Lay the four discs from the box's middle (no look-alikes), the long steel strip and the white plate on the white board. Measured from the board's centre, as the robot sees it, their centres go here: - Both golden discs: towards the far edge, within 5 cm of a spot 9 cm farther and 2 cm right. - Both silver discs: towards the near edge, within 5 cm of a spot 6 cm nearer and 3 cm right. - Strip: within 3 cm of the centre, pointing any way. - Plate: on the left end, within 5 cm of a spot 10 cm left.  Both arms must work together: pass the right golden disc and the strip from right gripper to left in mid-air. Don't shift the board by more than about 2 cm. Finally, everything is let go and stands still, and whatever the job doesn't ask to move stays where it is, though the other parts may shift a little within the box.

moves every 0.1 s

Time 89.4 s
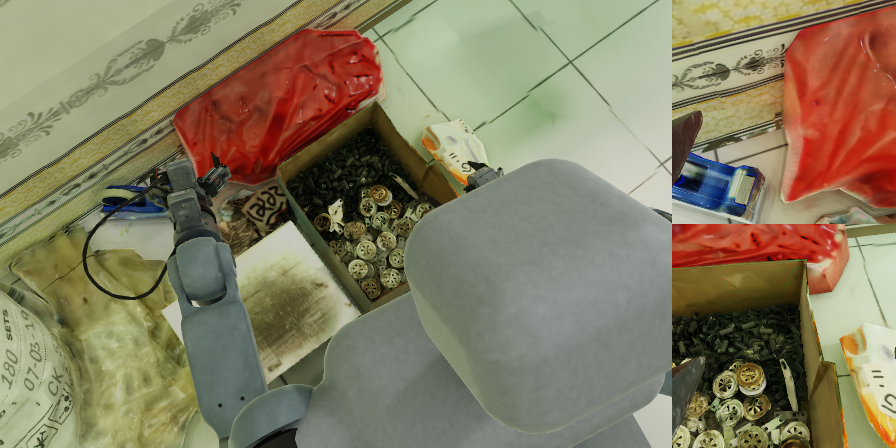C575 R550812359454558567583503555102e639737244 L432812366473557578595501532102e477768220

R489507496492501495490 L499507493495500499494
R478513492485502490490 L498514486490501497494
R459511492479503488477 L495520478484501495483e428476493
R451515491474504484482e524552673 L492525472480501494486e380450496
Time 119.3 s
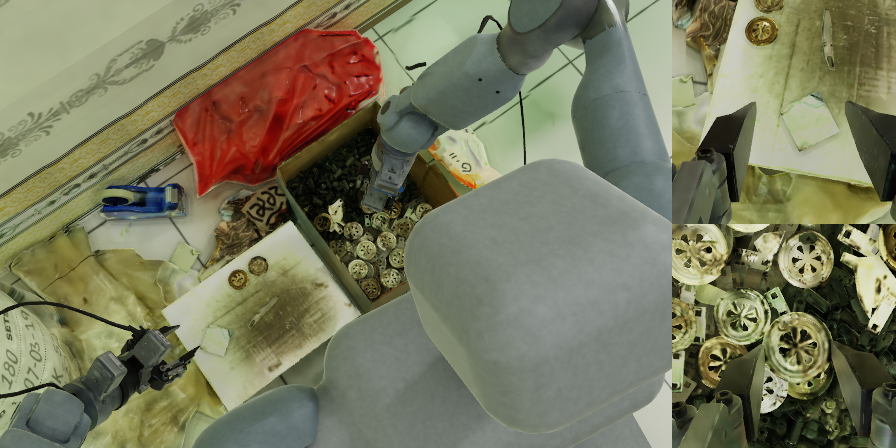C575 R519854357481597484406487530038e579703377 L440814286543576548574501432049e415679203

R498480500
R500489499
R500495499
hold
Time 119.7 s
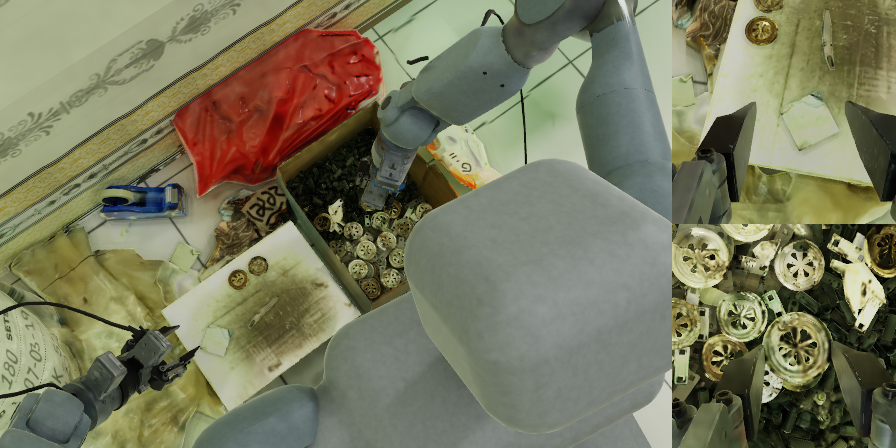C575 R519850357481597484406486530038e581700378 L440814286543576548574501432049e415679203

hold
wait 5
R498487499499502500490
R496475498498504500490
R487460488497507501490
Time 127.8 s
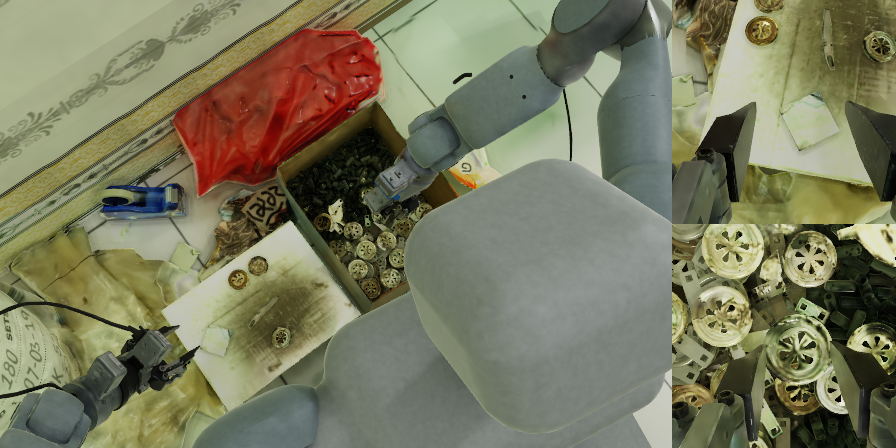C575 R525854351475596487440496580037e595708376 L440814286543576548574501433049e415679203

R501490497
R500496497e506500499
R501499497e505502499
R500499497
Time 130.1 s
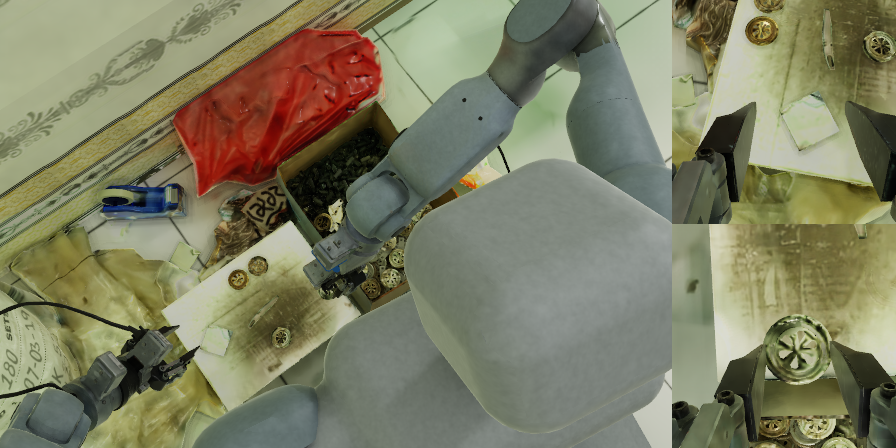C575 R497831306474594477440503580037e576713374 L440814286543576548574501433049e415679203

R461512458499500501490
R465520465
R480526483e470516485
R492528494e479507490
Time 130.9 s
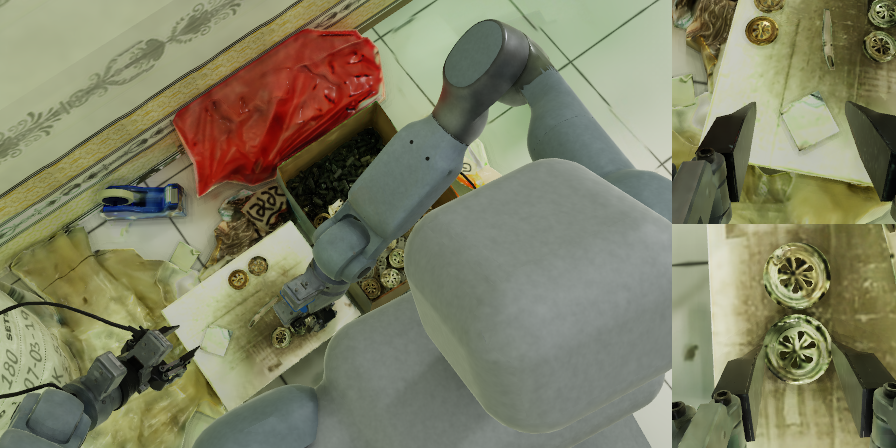C575 R485843294473593476441504580043e560722367 L440814286543576548574501433049e415679203

R500502501500500500513e494495500
R500502501e494495500
R499501504
R500501504
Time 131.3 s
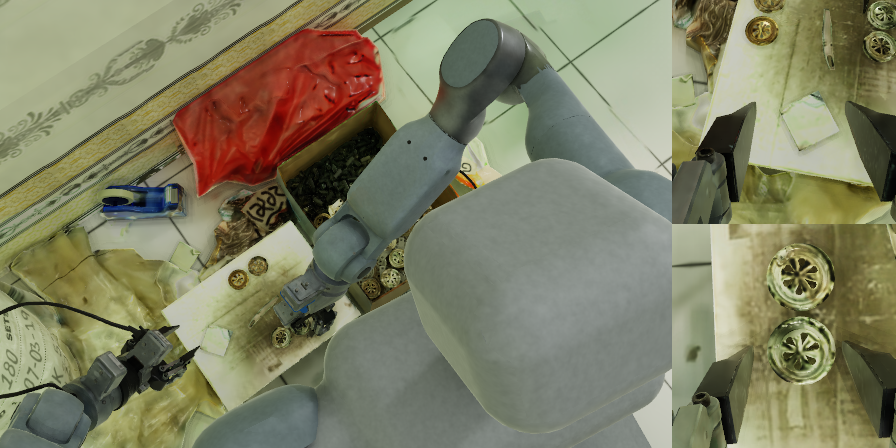C575 R486844294473593475440504580051e558721367 L440814286543576548574501433049e415679203

R500501503
hold
hold
hold
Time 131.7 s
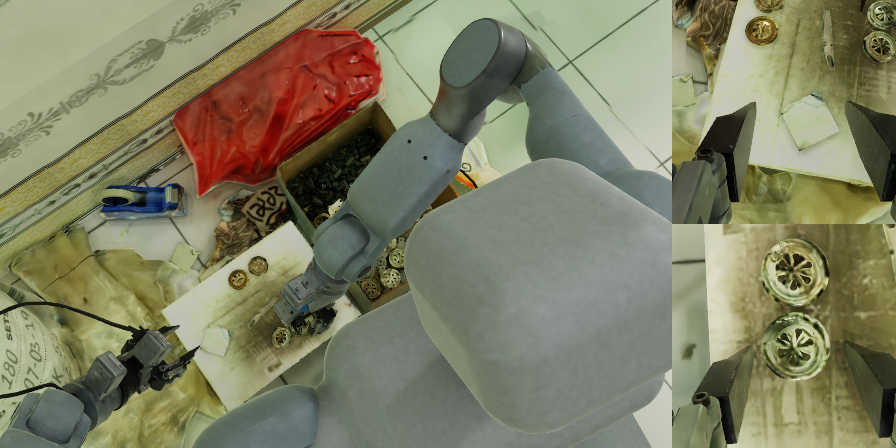C575 R486844295473593476440504580051e559720367 L440814286543576548574501433049e415679203

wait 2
R500490500
R501479501
R504464506
R508455511
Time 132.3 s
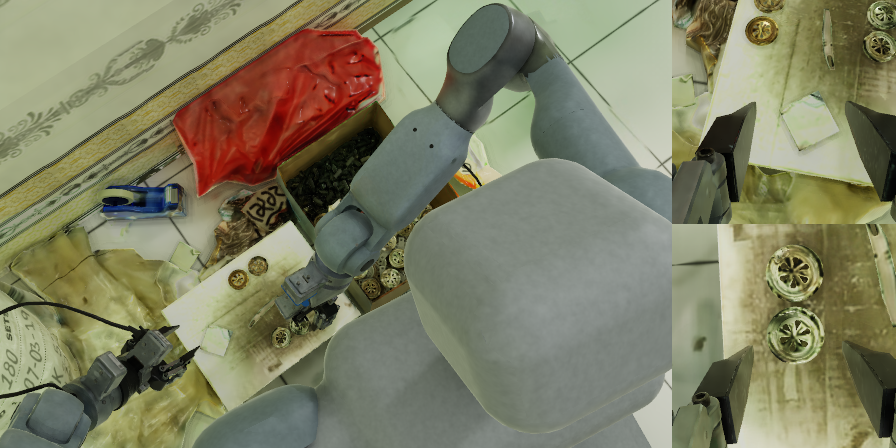C575 R487835297474593476441504580051e561714370 L440814286543576548574501433049e415679203

R515456523e517454519
R521461530e520447519
R526470535
R525475532
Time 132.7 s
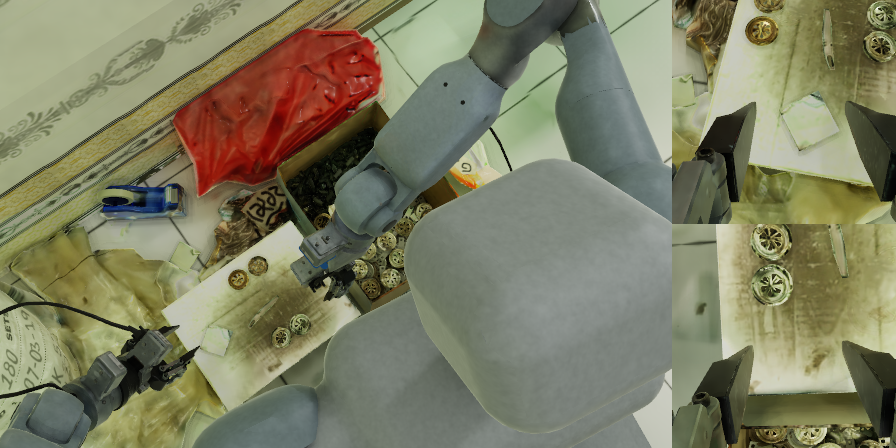C575 R495821309473593476441504581051e569697377 L440814286543576548574501433049e415679203

R519482522
R513486516e505468503
R507493506e496478500
R504498503
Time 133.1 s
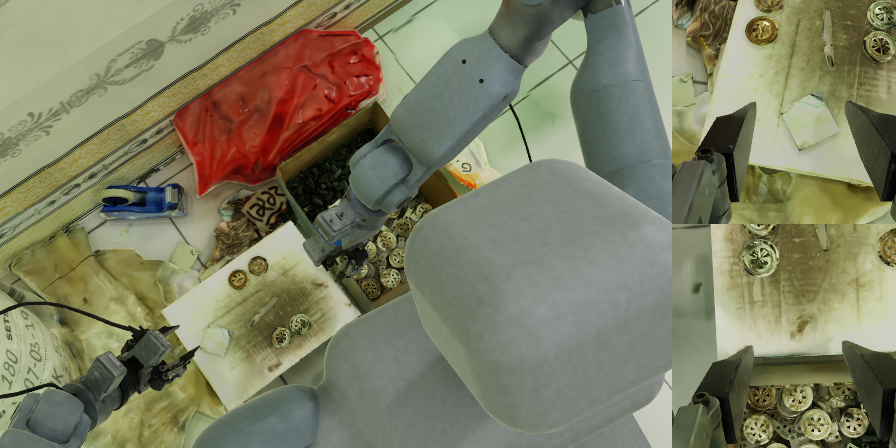C575 R499816315473593476441503581051e573687378 L440814286543576548574501433049e415679203

R503500498
R502499497
R502499497
R501500498
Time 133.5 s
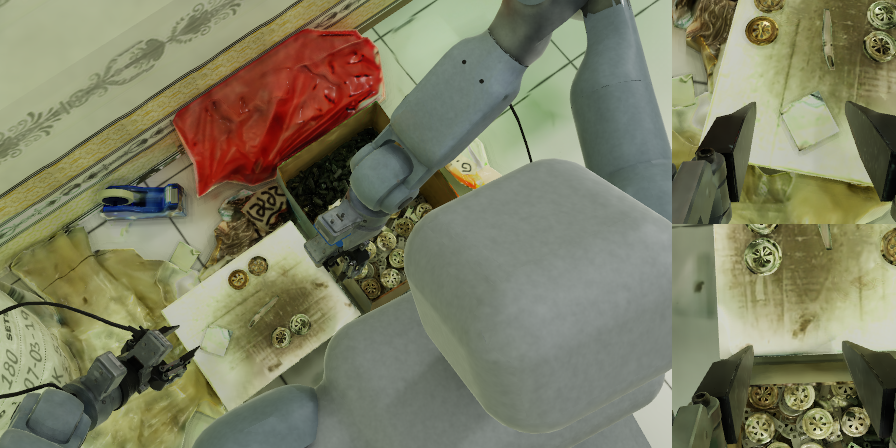C575 R499816315473593476441504580051e573687378 L440814286543576548574501433049e415679203

R501500499
hold
hold
hold
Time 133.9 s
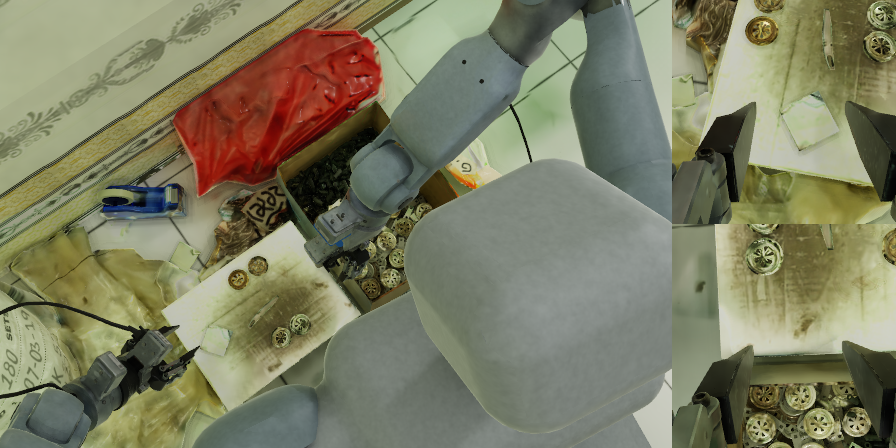C575 R499816315473593476441504580051e573687378 L440814286543576548574501433049e415679203

hold
hold
hold
hold
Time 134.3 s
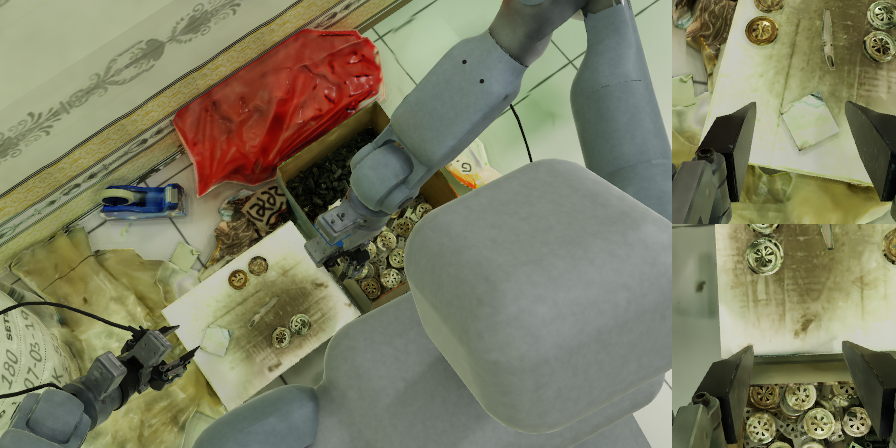C575 R499816315473593476441504580051e573687378 L440814286543576548574501433049e415679203

hold
hold
hold
hold
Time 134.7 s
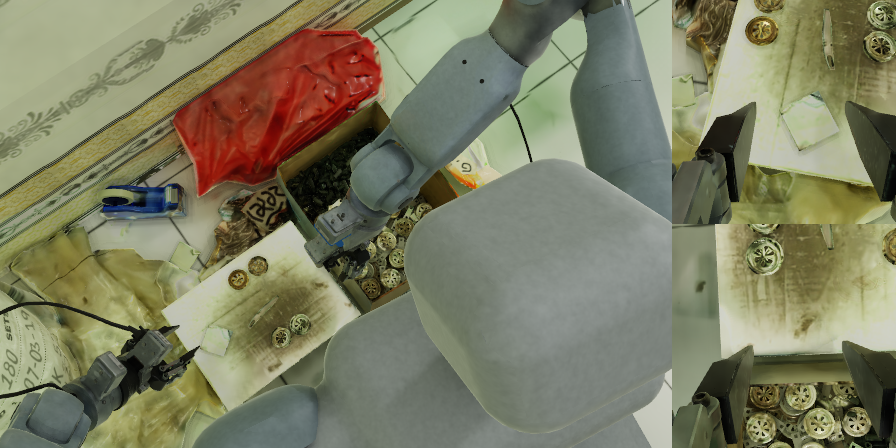C575 R499816315473593476441504580051e573687378 L440814286543576548574501433049e415679203

done
